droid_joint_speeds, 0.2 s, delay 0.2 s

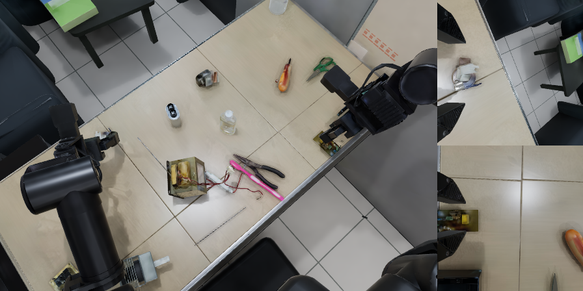R joints 87 -79 -84 -116 -116 70 -29, 291 -451 76, 16 1 -99, 8 -100 0, 39. L joints -52 0 -18 -73 -1 81 -16, 667 90 61, 53 -21 -82, -38 -93 0, 82. Camera 212 -8 904, 26 -19 -95, -59 -81 0

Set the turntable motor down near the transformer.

[0.00, 0.00, 0.00, 0.00, 0.00, 0.00, 0.00, 0.62, -0.05, 0.00, 0.01, 0.40, 0.76, -0.30, 0.85, 0.21]
